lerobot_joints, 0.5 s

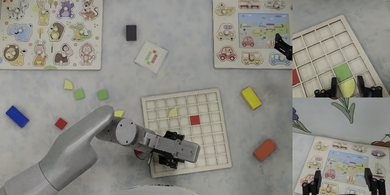R joints -5 12 25 -118 -14 53 54, 463 -322 202, 80 23 -55, 27 -96 -1, 71. L joints -5 25 51 -108 21 29 -62, 188 -72 27, -14 -65 -74, -98 21 0, 33. Camera 146 19 1019, 19 1 -98, 4 -100 0
{"right_j1.pos": -4.6, "right_j2.pos": 12.3, "right_j3.pos": 25.4, "right_j4.pos": -117.9, "right_j5.pos": -13.9, "right_j6.pos": 53.4, "right_j7.pos": 53.7, "right_grip.pos": 100, "left_j1.pos": -5.1, "left_j2.pos": 25.1, "left_j3.pos": 50.6, "left_j4.pos": -108.2, "left_j5.pos": 20.9, "left_j6.pos": 28.6, "left_j7.pos": -61.7, "left_grip.pos": 47}

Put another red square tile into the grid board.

{"right_j1.pos": -4.6, "right_j2.pos": 12.3, "right_j3.pos": 25.4, "right_j4.pos": -117.9, "right_j5.pos": -13.9, "right_j6.pos": 53.4, "right_j7.pos": 53.7, "right_grip.pos": 100, "left_j1.pos": 11.2, "left_j2.pos": 38.8, "left_j3.pos": 34.8, "left_j4.pos": -124.7, "left_j5.pos": 13.1, "left_j6.pos": 37.3, "left_j7.pos": -50.8, "left_grip.pos": 46}
